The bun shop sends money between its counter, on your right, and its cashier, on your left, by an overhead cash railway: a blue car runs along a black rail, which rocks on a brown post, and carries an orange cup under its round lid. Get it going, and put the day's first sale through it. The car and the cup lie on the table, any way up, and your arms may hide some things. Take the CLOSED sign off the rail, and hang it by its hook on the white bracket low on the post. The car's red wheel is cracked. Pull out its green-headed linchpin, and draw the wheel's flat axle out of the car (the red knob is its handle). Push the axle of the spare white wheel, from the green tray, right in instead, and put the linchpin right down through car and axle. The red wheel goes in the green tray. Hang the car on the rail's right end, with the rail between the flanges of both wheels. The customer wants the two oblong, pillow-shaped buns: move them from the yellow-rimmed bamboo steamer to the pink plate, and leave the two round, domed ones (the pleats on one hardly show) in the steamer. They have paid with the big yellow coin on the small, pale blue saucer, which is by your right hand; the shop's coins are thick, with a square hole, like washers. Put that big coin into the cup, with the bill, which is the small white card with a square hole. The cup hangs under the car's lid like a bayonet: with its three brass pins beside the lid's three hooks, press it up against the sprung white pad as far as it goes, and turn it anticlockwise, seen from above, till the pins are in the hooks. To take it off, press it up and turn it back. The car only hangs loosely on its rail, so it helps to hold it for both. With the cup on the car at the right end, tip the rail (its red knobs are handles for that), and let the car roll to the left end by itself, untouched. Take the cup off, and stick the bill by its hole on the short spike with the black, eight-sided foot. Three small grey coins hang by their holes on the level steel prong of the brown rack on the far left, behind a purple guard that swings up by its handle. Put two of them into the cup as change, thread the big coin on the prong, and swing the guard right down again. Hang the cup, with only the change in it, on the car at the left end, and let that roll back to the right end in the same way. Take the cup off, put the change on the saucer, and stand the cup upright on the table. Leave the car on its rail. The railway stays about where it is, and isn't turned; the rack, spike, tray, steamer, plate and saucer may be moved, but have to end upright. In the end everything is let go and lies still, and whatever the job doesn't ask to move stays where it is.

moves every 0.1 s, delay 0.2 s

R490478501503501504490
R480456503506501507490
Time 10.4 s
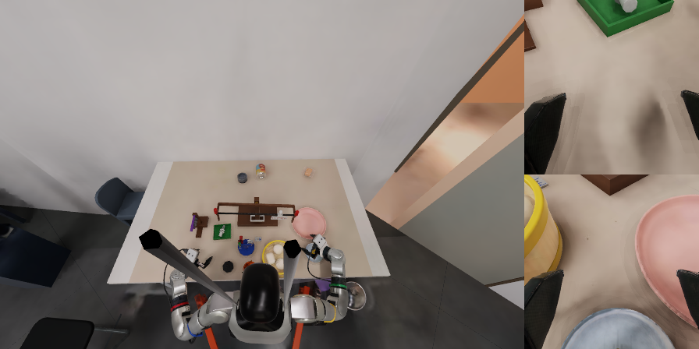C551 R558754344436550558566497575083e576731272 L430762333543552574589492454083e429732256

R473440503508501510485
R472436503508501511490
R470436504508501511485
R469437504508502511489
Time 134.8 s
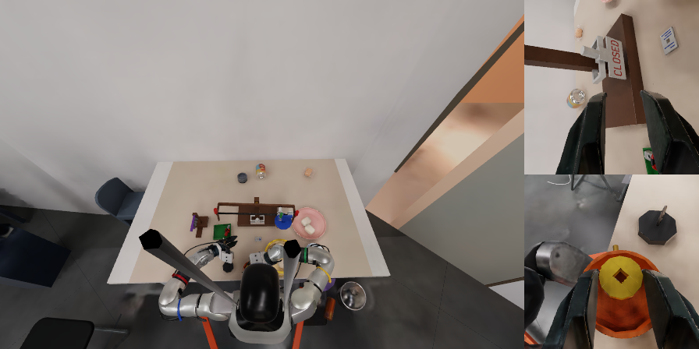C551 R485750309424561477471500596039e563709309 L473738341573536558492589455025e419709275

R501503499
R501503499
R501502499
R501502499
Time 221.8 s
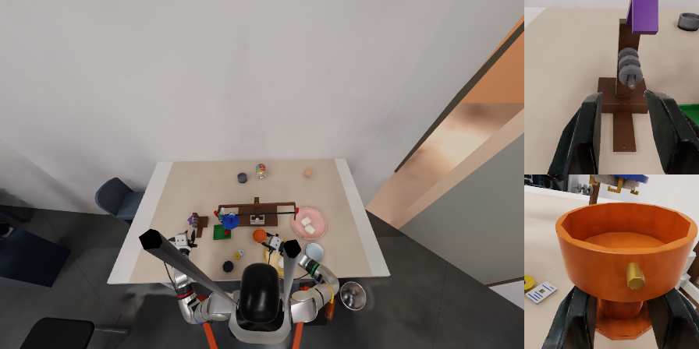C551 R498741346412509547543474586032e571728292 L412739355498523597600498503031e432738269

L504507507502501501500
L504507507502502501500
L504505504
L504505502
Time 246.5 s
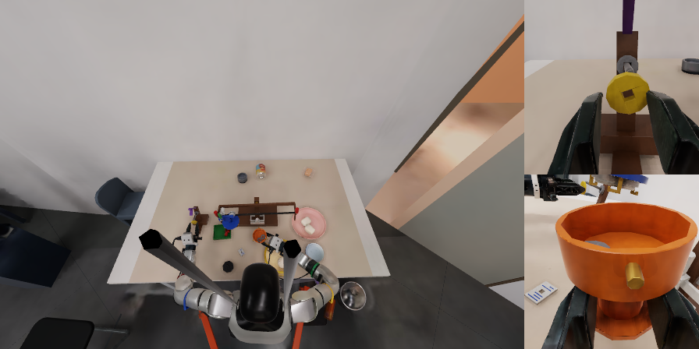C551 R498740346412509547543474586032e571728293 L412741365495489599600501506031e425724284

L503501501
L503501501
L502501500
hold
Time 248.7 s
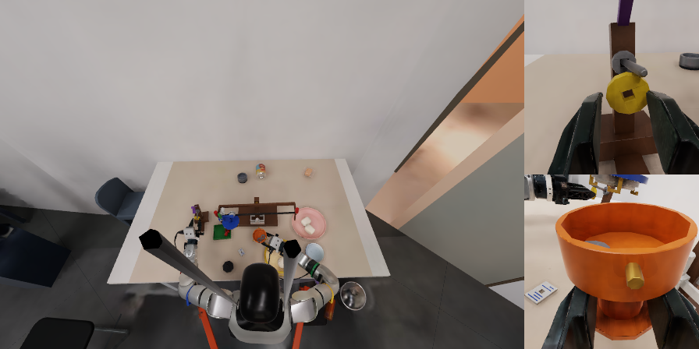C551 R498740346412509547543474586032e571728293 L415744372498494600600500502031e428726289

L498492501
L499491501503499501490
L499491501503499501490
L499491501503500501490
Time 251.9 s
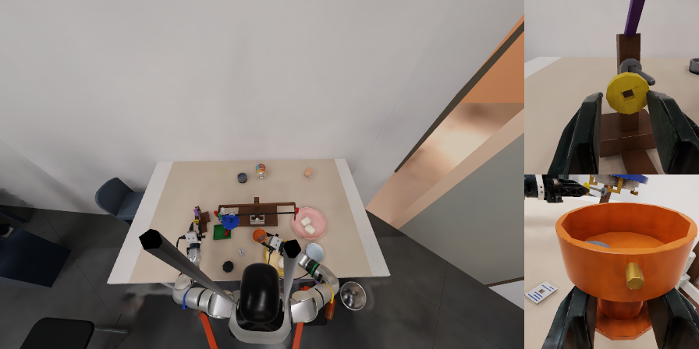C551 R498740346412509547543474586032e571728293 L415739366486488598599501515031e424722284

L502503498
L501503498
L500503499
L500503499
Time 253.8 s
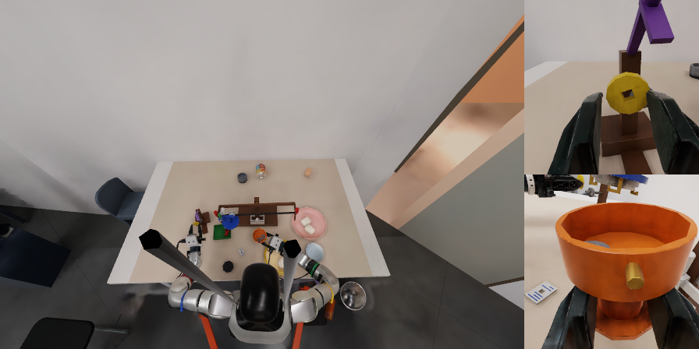C551 R498740346412509547543474586032e571728293 L417737361483488598599502517031e422719281

L509505500499493500490
L507504502499493500490
L507505502499493500490
L507505502499493500490
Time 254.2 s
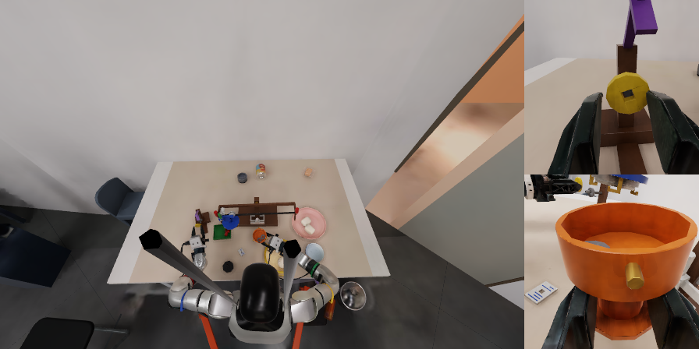C551 R498740346412509547543474586032e571728293 L420739360474489596597502526031e423720282

L507505502499493500490
L506503501499496500490
L504501501
L502499501
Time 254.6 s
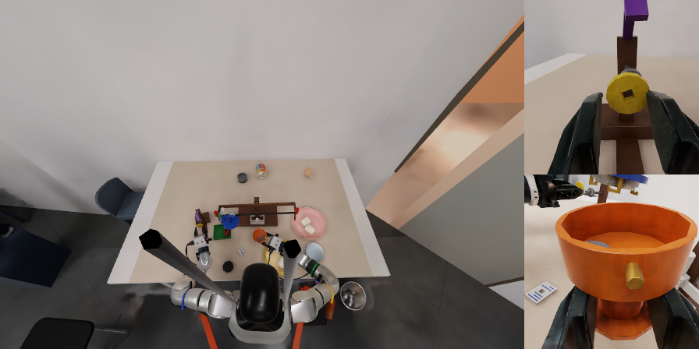C551 R498740346412509547543474586032e571728293 L421741360466491594594502534031e424721283

L502498501
L502498501
L502498501
L502499501
hold
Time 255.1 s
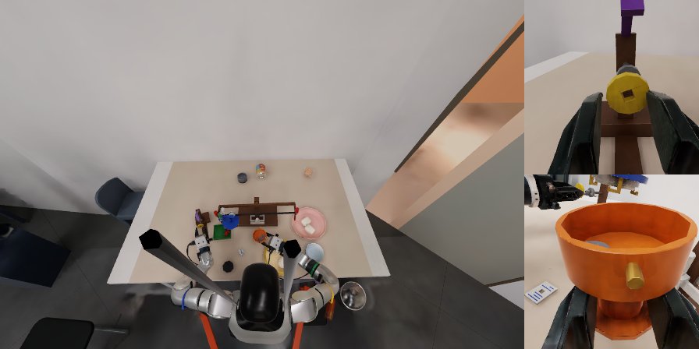C551 R498740346412509547543474586032e571728293 L422741360466491594594502534031e424722284

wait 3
L499500502
L499500504
L498500506
L497501507
L496501504
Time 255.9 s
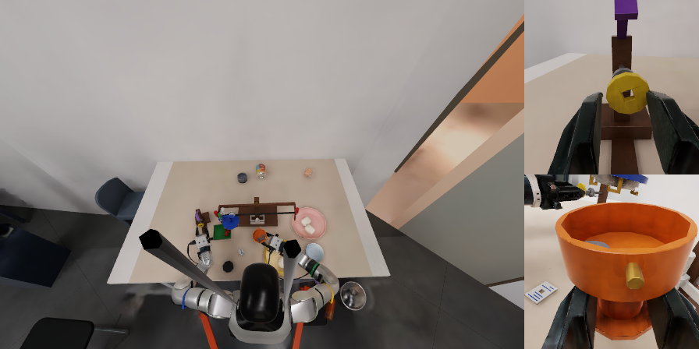C551 R498740346412509547543474586032e571728293 L422741362467490594594502533031e424722284

L496501502
L497500500
L497499500
L498499500
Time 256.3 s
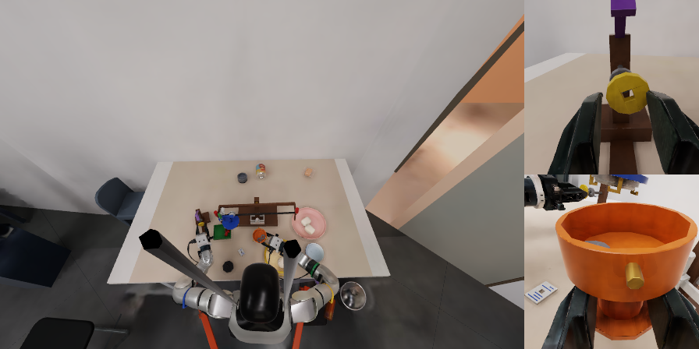C551 R498740346412509547543474586032e571728293 L422741363467490594594503533031e424722285

L498499500
L498499500
hold
hold
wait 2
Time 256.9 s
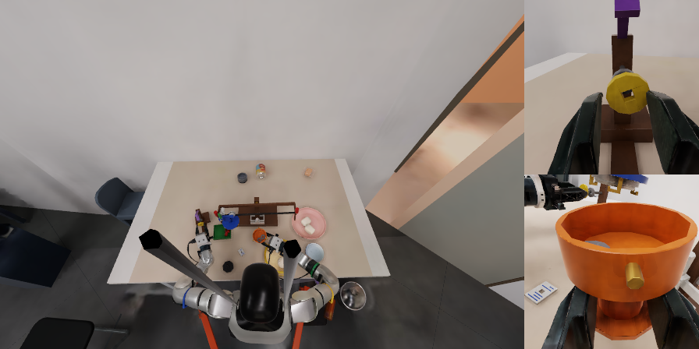C551 R498740346412509547543474586032e571728293 L422741363466490594594502534031e424722285

L499500500499501500490
L498500500
L498500502
L499501503
L498501504
L498500505
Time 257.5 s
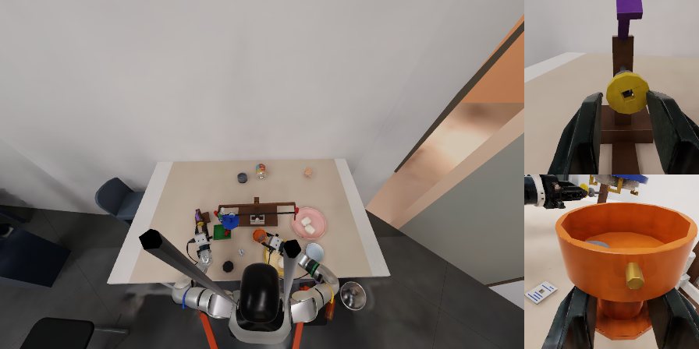C551 R498740346412509547543474586032e571728293 L421741363467491594594502533031e424722285

L498500506
L498500506
L499500504
L499500502
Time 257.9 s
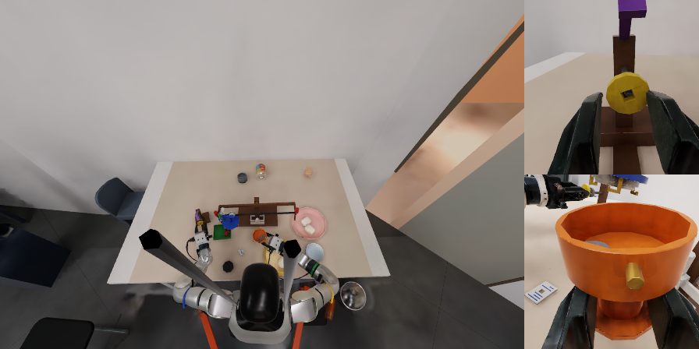C551 R498740346412509547543474586032e571728293 L420741365468491594594503533031e425722285

hold
hold
L499500504
L498500507
L498500506
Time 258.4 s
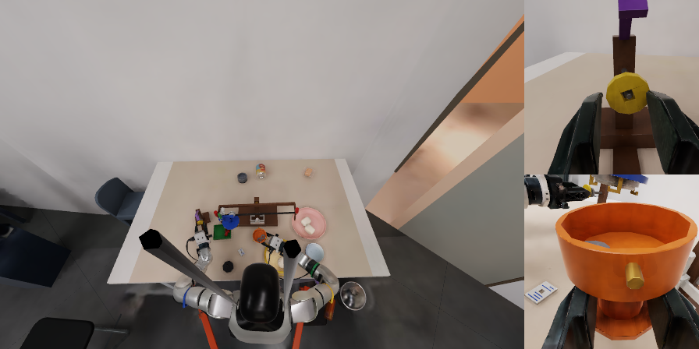C551 R498740346412509547543474586032e571728293 L420741365467491594594502533031e425722286

L498500506
L498500506
L498500505
L498500506
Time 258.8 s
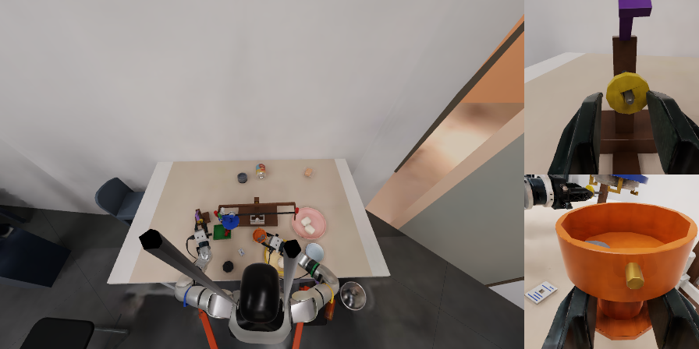C551 R498740346412509547543474586032e571728293 L420741368467491594594502533031e426723287

L497500507
L498500506
L499500503
hold
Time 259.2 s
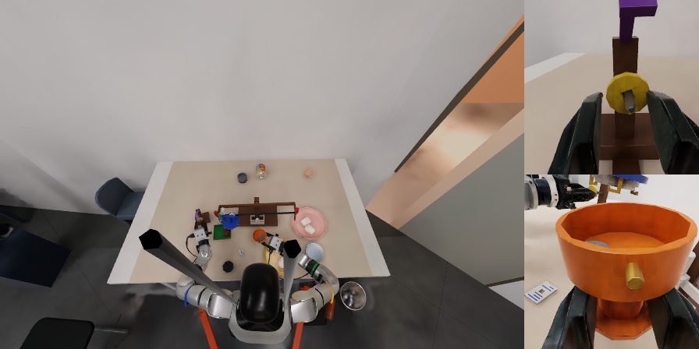C551 R498740346412509547543474586032e571728293 L419741370467491594594502533031e426724288

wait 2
L500500501500500500514
L500500501500500500510
L500499501500500500507
hold
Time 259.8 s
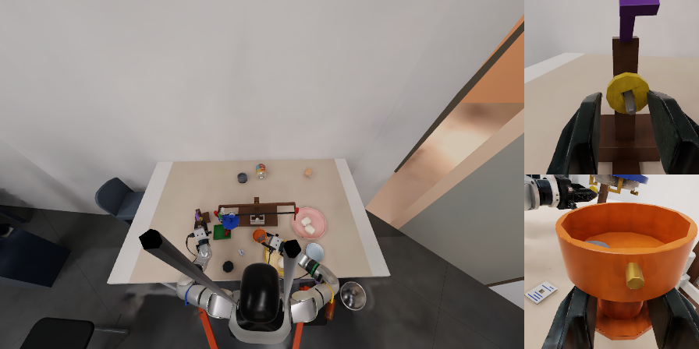C551 R498740346412509547543474586032e571728293 L419741370467491594594502533039e427724288

hold
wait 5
Le502512491
Le507524483
L500497500e512532479
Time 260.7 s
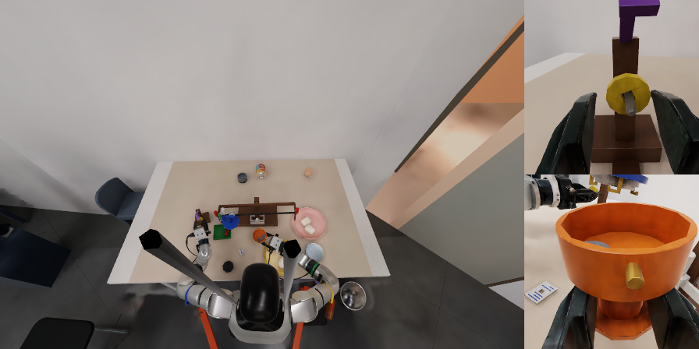C551 R498740346412509547543474586032e571728293 L419742370467492594594502533039e427726287

L498490502503500502500e517531483
L495496499e522532485
L496505495498499502500e527534486
L495513493495498502500e533534488
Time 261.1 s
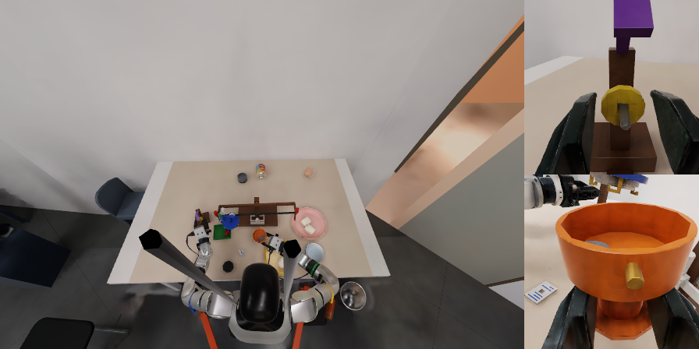C551 R498740346412509547543474586032e571728293 L420738372468488594595499532039e432734283

L492511493495498502500
L494516494494498501500
L494513494496498500500
L496508495498498498500
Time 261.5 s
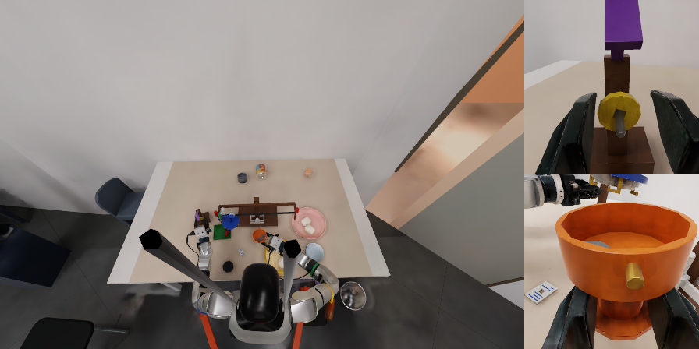C551 R498740346412509547543474586032e571728293 L420739371469489594595503531039e438741281

L497505497
L498502498
hold
hold
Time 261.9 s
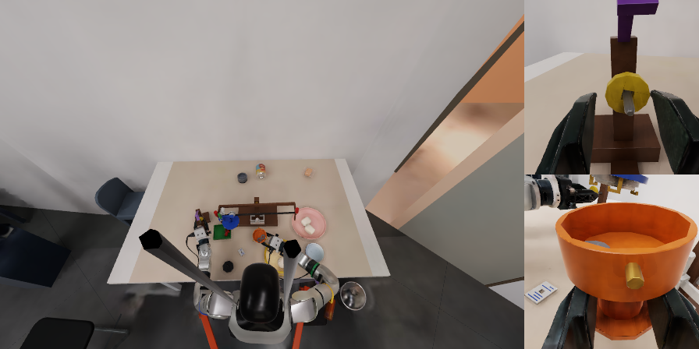C551 R498740346412509547543474586032e571728293 L419741370467492594594502533039e439743280

hold
hold
L506501486
L511500472
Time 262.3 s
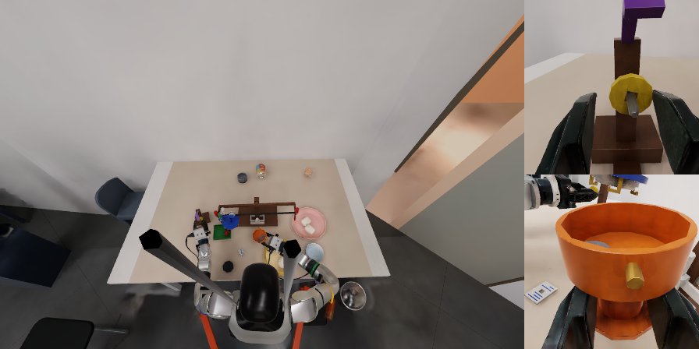C551 R498740346412509547543474586032e571728293 L419741370467491594594502533039e439743278

L513498469
L511483483496500496500
L505477493489499494500
L502472498483500492495
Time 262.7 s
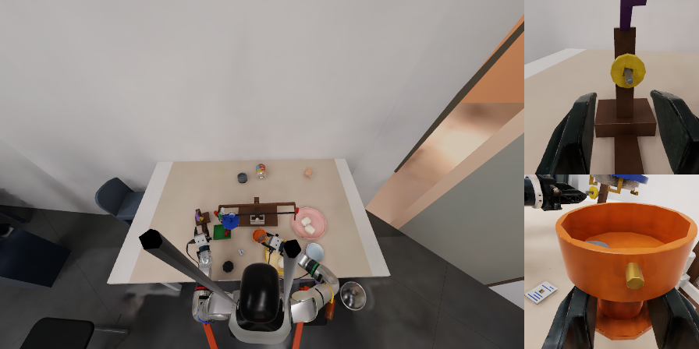C551 R498740346412509547543474586032e571728293 L422741361467494594594503533039e437742271

L501476498481500490495
L501477499480501490495
L501476498480501490500
L499478497479501490500
